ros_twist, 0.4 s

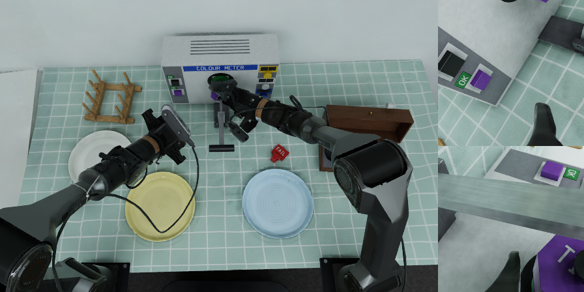R 456 6 122, 55 76 -34, -1 41 91, 71. L 360 110 127, 69 -37 -63, -71 -54 -45, 39. Camera 3 -5 858, 38 2 -92, 0 -100 -2

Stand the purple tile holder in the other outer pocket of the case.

right_twist: {linear: {x: 0.000, y: 0.000, z: 0.000}, angular: {x: 0.00, y: 0.00, z: 0.00}}
right_gripper: {position: 0.072}
left_twist: {linear: {x: -0.102, y: -0.006, z: 0.037}, angular: {x: 0.54, y: 0.05, z: -0.39}}
left_gripper: {position: 0.040}
